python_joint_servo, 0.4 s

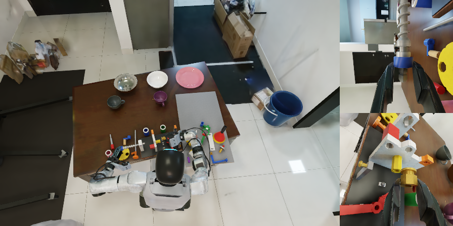R joints -44 -17 16 42 -15 -40 71, 308 40 108, 2 91 -41, 75 26 61, 23. L joints 15 73 -42 14 26 -18 59, 221 303 106, 96 -26 -12, -13 -2 -99, 26. Camera -181 -16 1235, 51 3 -86, 7 -100 0
right.servo_j([-0.766, -0.289, 0.281, 0.731, -0.260, -0.704, 1.235])
right.gripper.move(0.023)
left.servo_j([0.259, 1.275, -0.728, 0.251, 0.452, -0.311, 1.026])
left.gripper.move(0.026)

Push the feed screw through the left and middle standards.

right.gripper.move(0.011)
left.servo_j([0.265, 1.274, -0.719, 0.108, 0.437, -0.192, 0.965])
left.gripper.move(0.014)
